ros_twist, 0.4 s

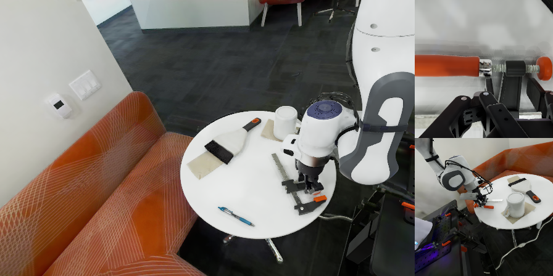R 393 103 15, 0 0 -100, -67 74 0, 46. Camera 354 528 718, 50 -48 -72, -82 -54 -20

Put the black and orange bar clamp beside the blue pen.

twist: {linear: {x: -0.001, y: 0.001, z: 0.000}, angular: {x: 0.00, y: -0.01, z: 0.00}}
gripper: {position: 0.000}
